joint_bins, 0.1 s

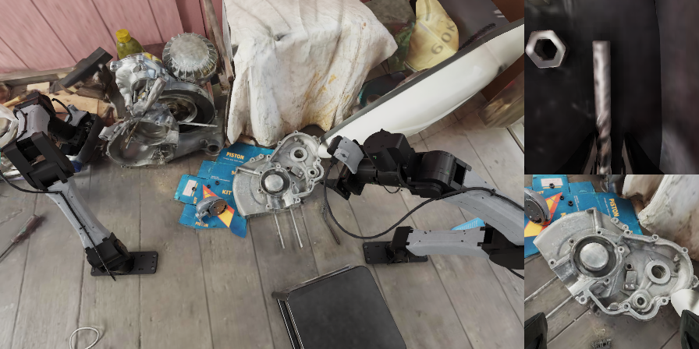R joints 60 64 78 -58 6 -6, 165 -183 301, 45 57 -69, 86 -50 14, 85. L joints 30 141 123 -66 10 43, 454 655 22, 18 -10 -98, -26 -96 6, 19. Camera -156 15 936, 44 -3 -90, -4 -100 1

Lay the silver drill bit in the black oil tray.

128 128 128 128 128 128 221 129 126 136 118 128 129 51
